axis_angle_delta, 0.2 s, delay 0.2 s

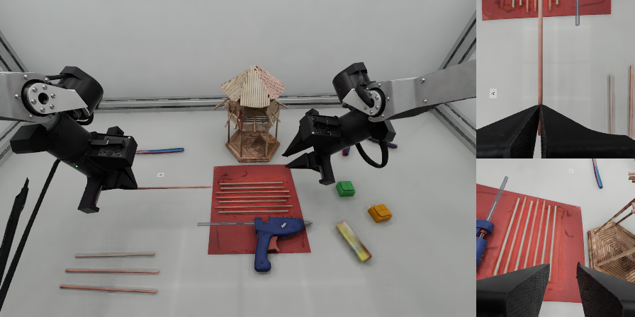R 396 -118 93, 22 61 -76, 96 1 28, 29. L 325 214 99, 17 -25 -95, -99 -1 -17, 3. Camera 37 -3 475, 69 0 -72, -1 -100 -1

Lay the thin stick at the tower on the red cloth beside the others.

right position: 0.4 -1.6 3.1; rotation: 0.07 -1.00 0.02 14.9; gripper: 3.0
left position: 6.8 -10.8 2.2; rotation: 0.00 -1.00 -0.04 22.3; gripper: 0.0
